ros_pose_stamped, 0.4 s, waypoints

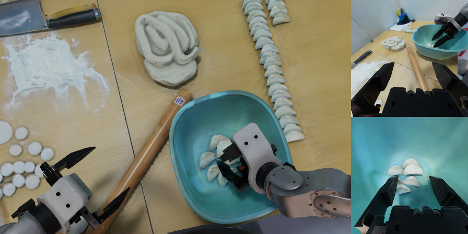R 184 -129 39, 55 25 -80, 32 -95 -8, 64. L 198 96 141, 45 -78 -44, -89 -45 -11, 82. Camera 114 5 723, 24 -6 -97, -26 -97 0
right_pose: {position: {x: 0.1835, y: -0.1285, z: 0.0392}, orientation: {x: -0.938, y: -0.141, z: -0.304, w: 0.086}}
right_gripper: {position: 0.0635}
left_pose: {position: {x: 0.1984, y: 0.0961, z: 0.1405}, orientation: {x: 0.707, y: -0.470, z: 0.473, w: 0.237}}
left_gripper: {position: 0.0822}

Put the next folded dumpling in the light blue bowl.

right_pose: {position: {x: 0.1977, y: -0.1337, z: 0.0893}, orientation: {x: -0.888, y: -0.153, z: -0.426, w: 0.084}}
right_gripper: {position: 0.0645}
left_pose: {position: {x: 0.1985, y: 0.0960, z: 0.1407}, orientation: {x: 0.706, y: -0.469, z: 0.474, w: 0.237}}
